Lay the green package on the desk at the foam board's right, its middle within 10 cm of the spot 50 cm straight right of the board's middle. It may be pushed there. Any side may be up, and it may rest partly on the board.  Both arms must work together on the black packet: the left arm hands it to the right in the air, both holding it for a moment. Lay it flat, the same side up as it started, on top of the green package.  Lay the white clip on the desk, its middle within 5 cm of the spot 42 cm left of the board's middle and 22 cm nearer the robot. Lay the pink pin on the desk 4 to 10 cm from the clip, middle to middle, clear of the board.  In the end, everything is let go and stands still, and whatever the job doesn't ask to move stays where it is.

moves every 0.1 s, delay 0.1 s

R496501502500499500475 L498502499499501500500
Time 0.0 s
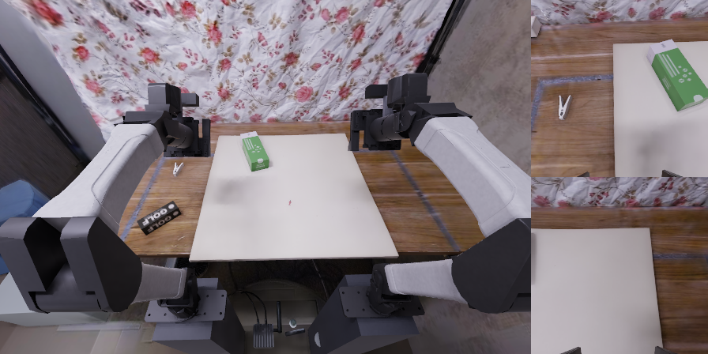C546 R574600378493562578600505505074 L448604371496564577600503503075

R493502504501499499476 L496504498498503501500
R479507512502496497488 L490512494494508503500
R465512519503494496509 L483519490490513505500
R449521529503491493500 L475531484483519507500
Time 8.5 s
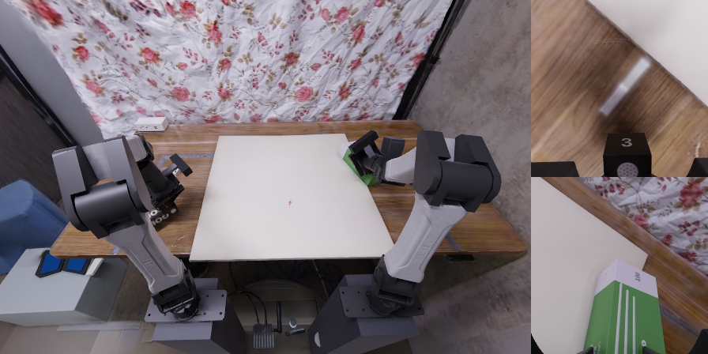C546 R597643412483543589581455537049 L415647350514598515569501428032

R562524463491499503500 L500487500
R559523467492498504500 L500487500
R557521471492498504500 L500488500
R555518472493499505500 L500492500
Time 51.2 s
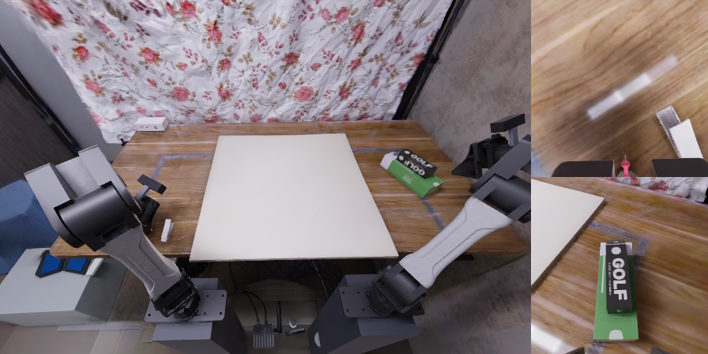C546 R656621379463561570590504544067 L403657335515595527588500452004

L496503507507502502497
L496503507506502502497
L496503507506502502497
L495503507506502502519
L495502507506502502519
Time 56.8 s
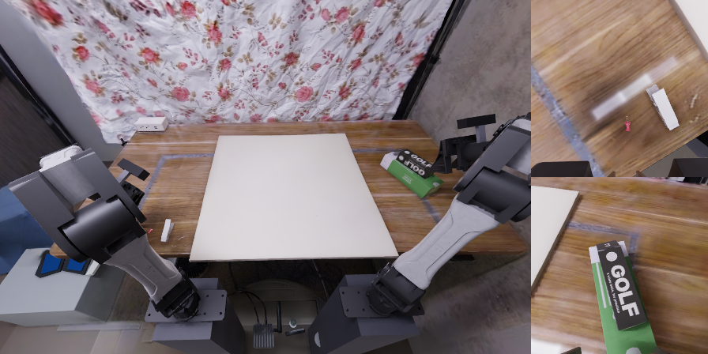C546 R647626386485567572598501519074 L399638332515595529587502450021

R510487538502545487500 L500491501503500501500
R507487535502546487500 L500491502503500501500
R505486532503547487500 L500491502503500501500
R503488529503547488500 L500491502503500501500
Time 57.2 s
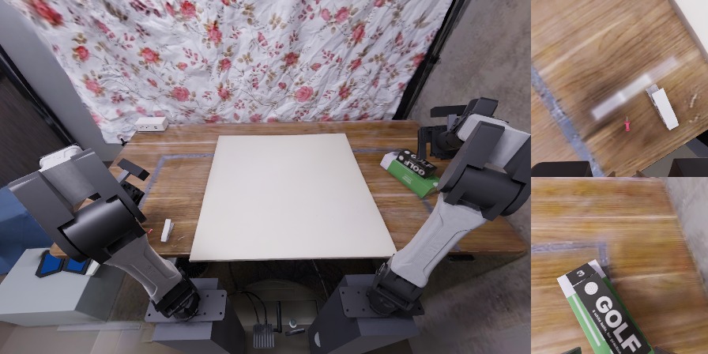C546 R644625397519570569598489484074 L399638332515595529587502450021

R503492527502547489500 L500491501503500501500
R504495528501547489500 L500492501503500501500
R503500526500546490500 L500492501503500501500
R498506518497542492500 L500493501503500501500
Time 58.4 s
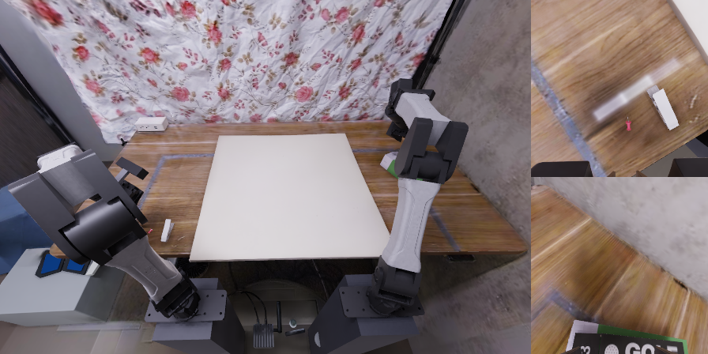C546 R640623411575560528553471420074 L399637332514594530587503451021

R498507501 L501496501
R497507501 L501498501
R497507501
R497507501
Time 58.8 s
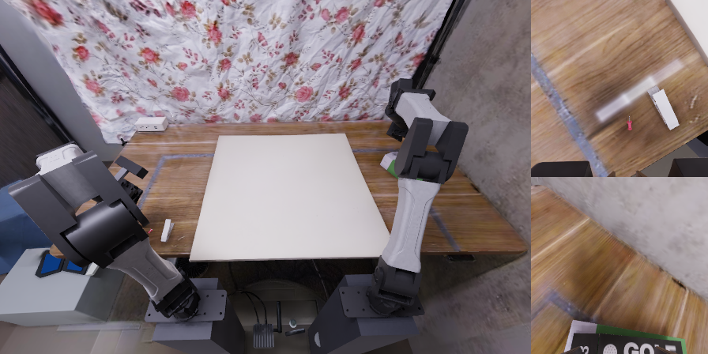C546 R640623411575560528553471420074 L399635332513594532587505451021

R497507501
R497507501
R497507501
R497506501
R498505501
R499502501
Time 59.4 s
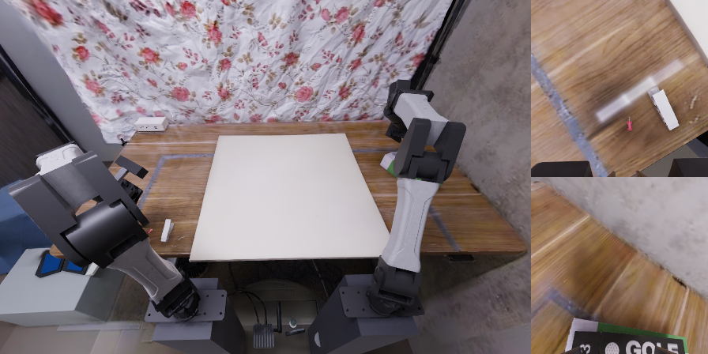C546 R639625411575560527553470420074 L399635332513594532587505451021

hold
hold
hold
hold
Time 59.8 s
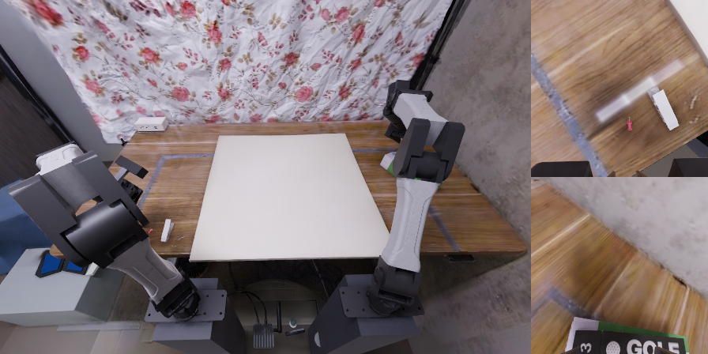C546 R639625411575560527552470420074 L399635332513594532587505451021

hold
hold
hold
hold
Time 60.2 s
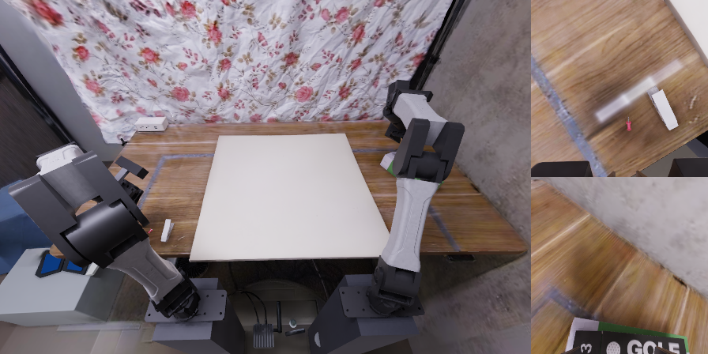C546 R639625411575560526552470420074 L399636332513594532587505451021

hold
R500503500
R500506500
R501516500
R501526500
R501530501
R501526503
R502517507504500499500
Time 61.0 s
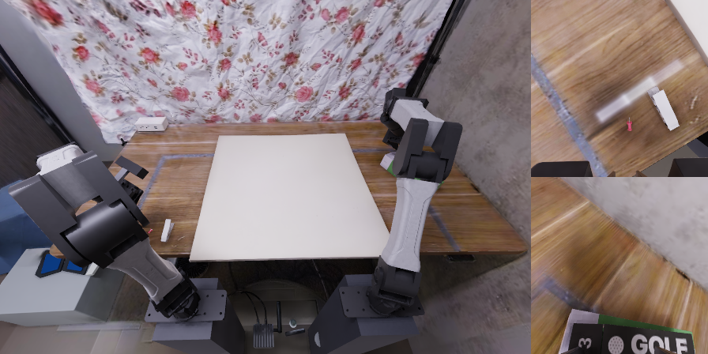C546 R639632410575562524552467421074 L399636332513594532587505451021

R502515507505500499500
R502512506504500499500
R501510504503500499500
R501506504503500499500
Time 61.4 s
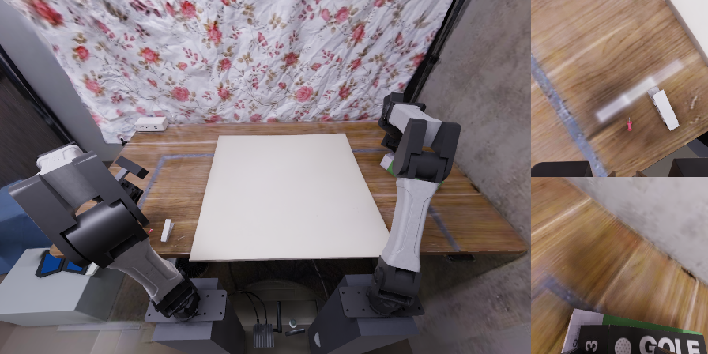C546 R639635411575561525552468421074 L399636332513594532587505451021

R501506504
R502505500502500500494
R504504497502500500494
R504503495502500500491
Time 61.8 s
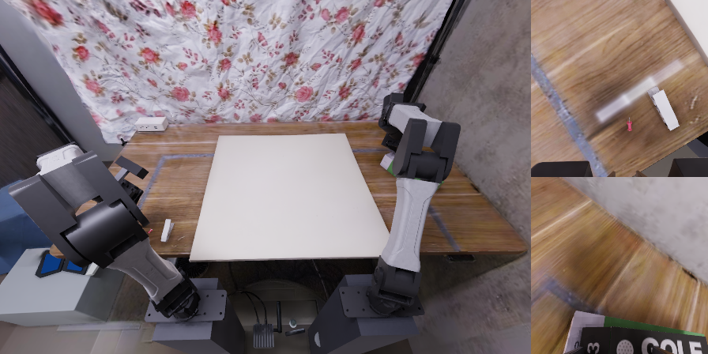C546 R639636411575561525552469421066 L399636332513594532587505451021

R505500495502500500494
R504497495502499500489
R502497498503498502500
R501497498503498502490
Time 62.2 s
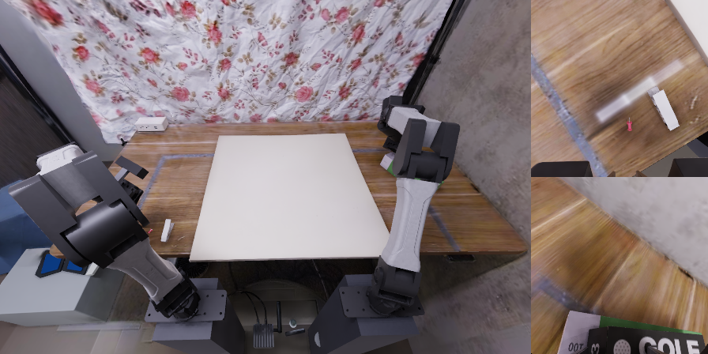C546 R640636409577559523550466420055 L399636332513594532587505451021

R500497500504497503500
R499497500503497503500
R499498501504497504500
R499498501503497504500
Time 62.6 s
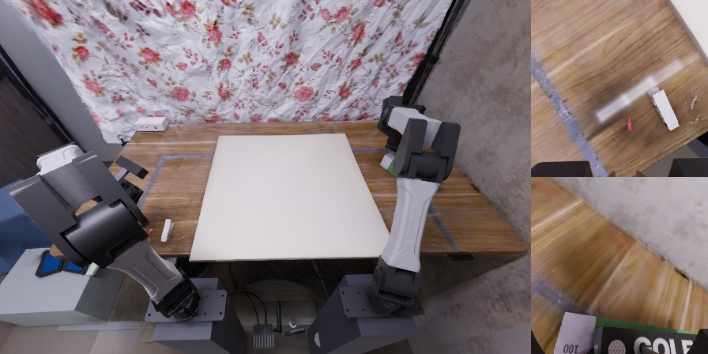C546 R640636409578558523549465420048 L399636332513594532587505451021

R499498501503497504500
R499498501503497504500
R499498500503497504500
R499498501503497504500
R499498501503497504500
R499498501503497504500
R499498501503497504500
R499498500503497504500
R499498500503497503500
R499498501503497503500
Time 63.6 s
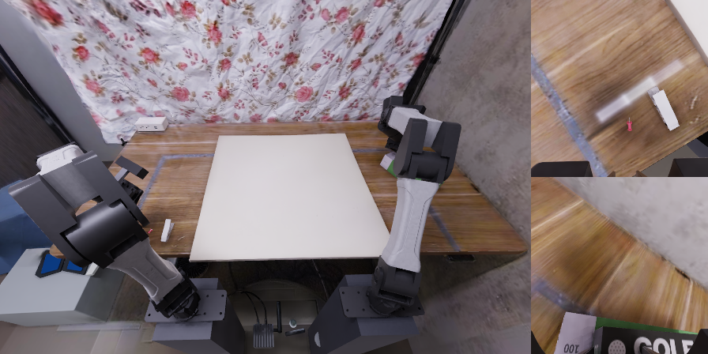C546 R640636409578558523549466420048 L399636332513594532587505451021

R499498501503497503500
R499498500502497503500
R499498500502497503500
R499498500502497503500
R499498500502498503500
R499498500502498503500
R499498500502497503500
R499498500502497503500
R499498500502498503500
R499498500502498503500
R499498500502498503500
R499498500502497503500
R499498500502497503500
R499498500502498503500
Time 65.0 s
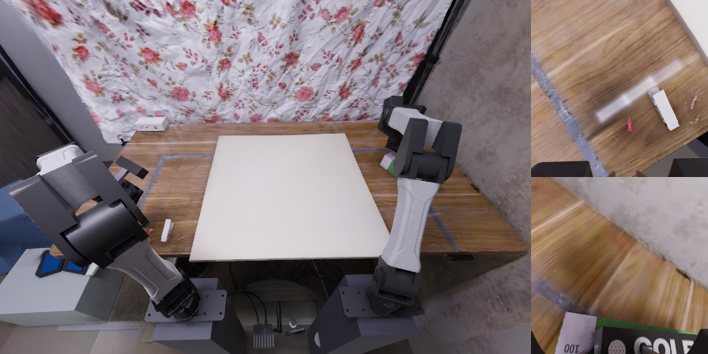C546 R640636409578558524549467420048 L399636332513594532587505451021

R499498500502498503500
R499498500502498503500
R499498500501498503500
R499498500501498502500
R499498500501498502500
R499496501501498502500
R498494501501498502500
R497484501501498502517
R496474501501498502517
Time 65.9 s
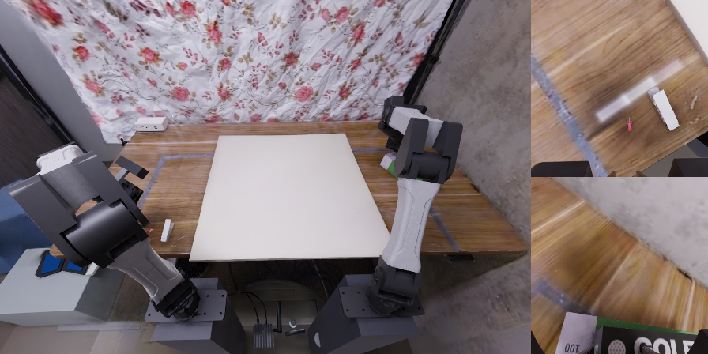C546 R640636409577559525550468420053 L399636332513594532587505451021

R490458492501499502508
R485445485
R480442476
R476439473
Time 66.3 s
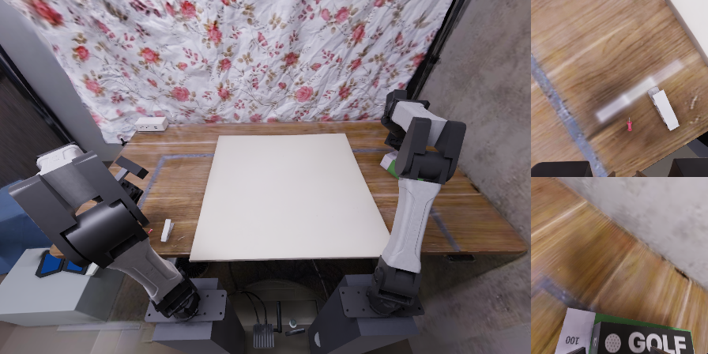C546 R638628406575562524552468421065 L399636332513594532587505451021

R478448479503500499500
R483464483
R491482487
R497492489
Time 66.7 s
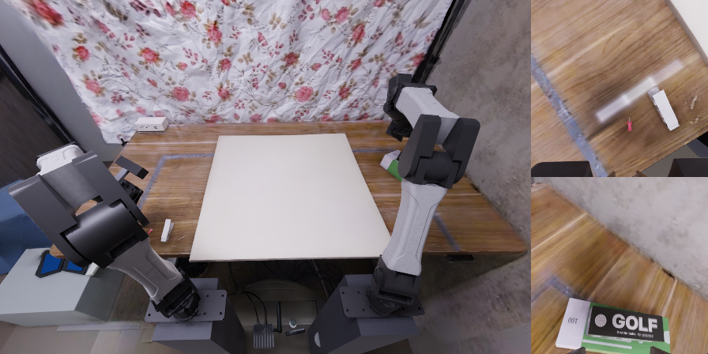C546 R633617403574561528553471420065 L399636332513594532587505451021

R499492491
R499492493
R500491494
R500491494
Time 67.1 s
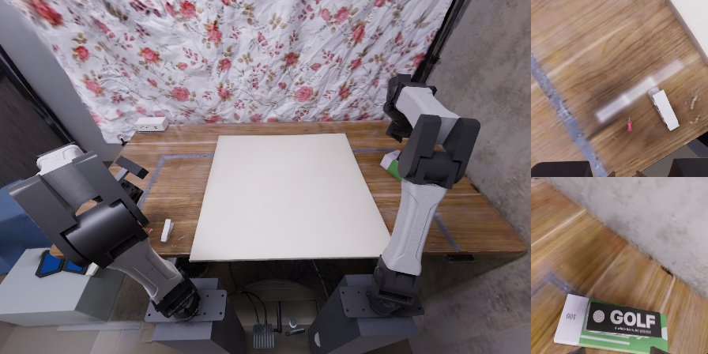C546 R632617402574562527553470421065 L399636332513594532587505451021

R500491494
R500491494
R500491494
R500491494
R500491495
R500491495
R500491495
R500491495
R500491495
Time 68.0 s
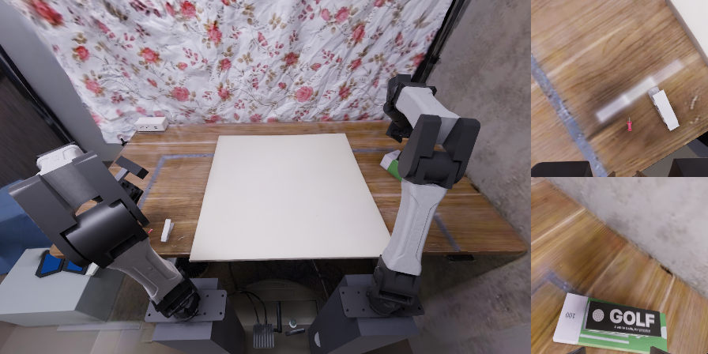C546 R632617402574562526553470421065 L399636332513594532587505451021

R500491495
R500491495
R500491495
R500491495
R500491496
R500493497
R500496498
R499498499
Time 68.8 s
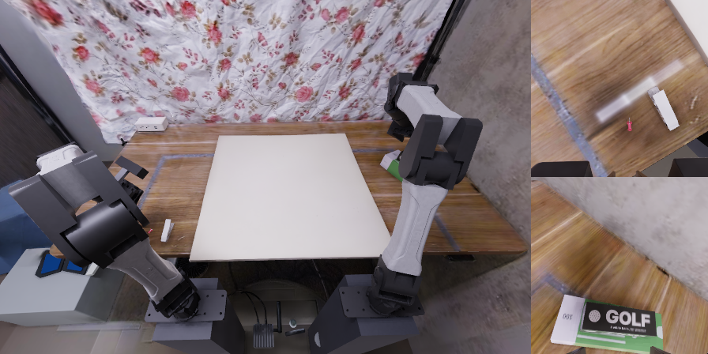C546 R632615401575561526552470420065 L399636332513594532587505451021

hold
hold
hold
hold
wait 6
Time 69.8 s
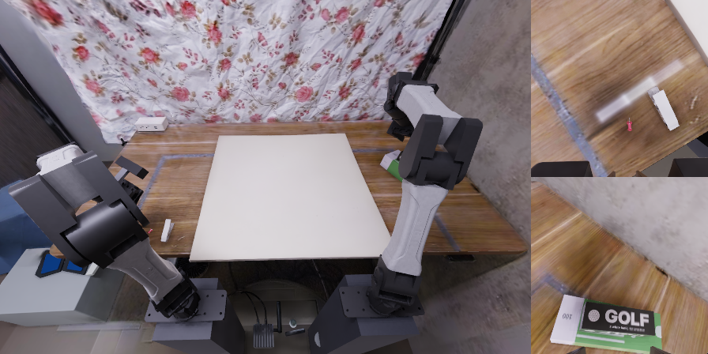C546 R632614401575560526552470420065 L399636332513594532587505451021

hold
hold
hold
hold
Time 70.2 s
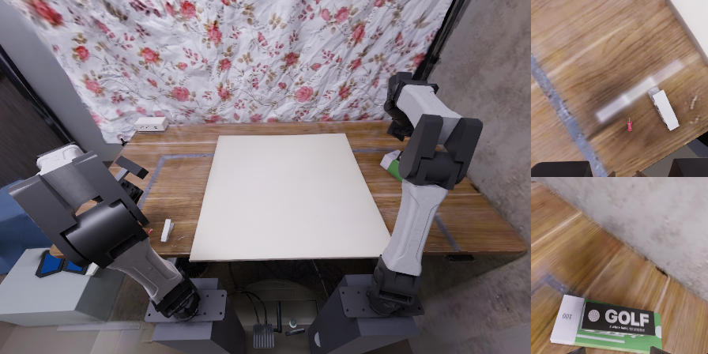C546 R632614401575560526552470420065 L399636332513594532587505451021

done
